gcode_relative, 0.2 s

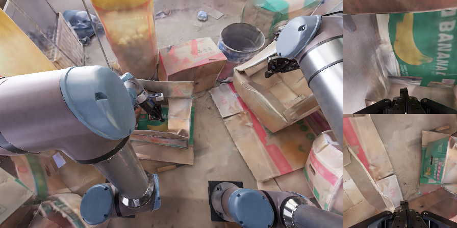R 472 -366 505, 14 14 -98, 3 99 15, 0. L 395 74 185, -36 -55 -75, 93 -27 -25, 0. Camera 82 0 945, 42 3 -91, 3 -100 -1

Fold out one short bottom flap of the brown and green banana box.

T1 G91 G1 X0.0 Y0.0 Z0.0 A0.0 B0.0 C0.0 S0.0
T2 G91 G1 X-1.5 Y-7.5 Z-9.5 A0.0 B0.0 C0.0 S0.0
